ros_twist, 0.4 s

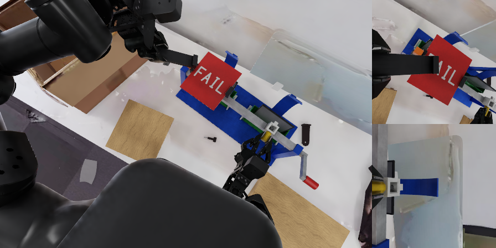R 368 -149 224, 95 -16 -26, -16 -99 0, 17. L 401 225 383, 15 -40 -90, -92 -39 2, 32. Camera 159 20 966, 17 9 -98, 47 -88 0

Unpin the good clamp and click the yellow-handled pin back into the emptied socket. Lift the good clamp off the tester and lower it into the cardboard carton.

right_twist: {linear: {x: 0.000, y: 0.000, z: 0.000}, angular: {x: 0.00, y: 0.00, z: 0.00}}
right_gripper: {position: 0.000}
left_twist: {linear: {x: -0.004, y: 0.117, z: 0.015}, angular: {x: 0.11, y: 0.01, z: 0.21}}
left_gripper: {position: 0.021}
